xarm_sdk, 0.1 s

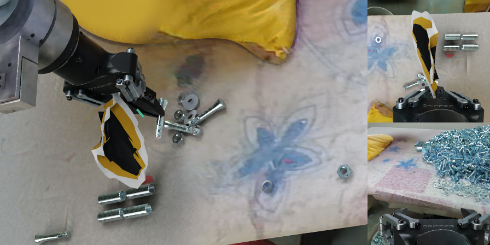R 297 -330 111, 78 23 -58, 26 -96 -3, 103. L 542 250 43, 3 -1 -100, 4 100 -1, 7. Camera 109 -233 710, 46 49 -74, 4 -84 -54
right.set_servo_cartesian([297.3, -330.2, 110.7, -177.1, -54.2, 12.8])
right.set_gripper_position(850)
left.set_servo_cartesian([542.1, 249.8, 43.0, -179.3, 2.0, 177.6])
left.set_gripper_position(60)

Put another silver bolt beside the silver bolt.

left.set_servo_cartesian([530.5, 271.2, 43.8, -179.4, 1.6, 187.6])
left.set_gripper_position(20)
